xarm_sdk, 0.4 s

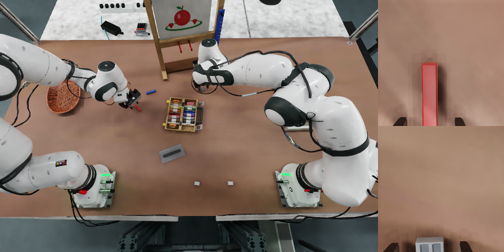R 561 -64 18, 0 0 -100, 34 -94 -1, 55. L 443 381 15, 0 0 -100, -78 63 0, 45. Camera -58 18 928, 36 1 -93, 0 -100 -1
right.set_servo_cartesian([561.5, -63.6, 18.4, -179.7, 0.1, 19.6])
right.set_gripper_position(527)
left.set_servo_cartesian([443.1, 380.9, 15.3, 180.0, -0.3, -129.1])
left.set_gripper_position(425)

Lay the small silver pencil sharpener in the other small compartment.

right.set_servo_cartesian([560.6, -64.8, 19.3, -179.4, -0.1, 20.0])
right.set_gripper_position(149)
left.set_servo_cartesian([443.0, 380.9, 15.4, 180.0, -0.2, -129.0])
left.set_gripper_position(420)
